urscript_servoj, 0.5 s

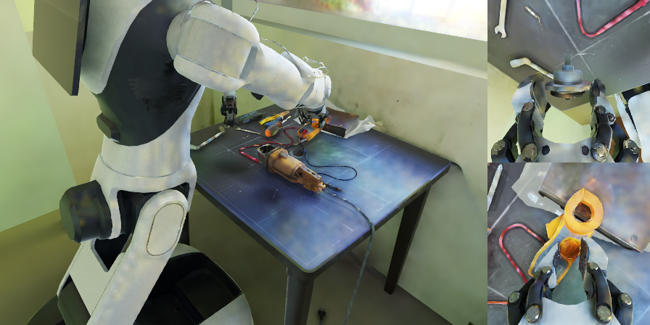R joints -20 -98 14 -19 -38 -7 32, 640 17 55, 53 31 -79, 63 -77 12, 27. L joints 7 -46 9 -109 6 33 -70, 330 160 115, 0 0 -100, -55 -84 0, 59. Camera -336 -725 649, 53 65 -55, 77 -64 0
servoj([-0.3450, -1.7066, 0.2465, -0.3341, -0.6623, -0.1226, 0.5652]) # right
rq_move(198) # right
servoj([0.1303, -0.8075, 0.1554, -1.9107, 0.1088, 0.5743, -1.2286]) # left
rq_move(129) # left

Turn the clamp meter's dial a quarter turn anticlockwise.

servoj([-0.3351, -1.6719, 0.1774, -0.2962, -0.7289, -0.3330, 0.4077]) # right
rq_move(210) # right
rq_move(215) # left
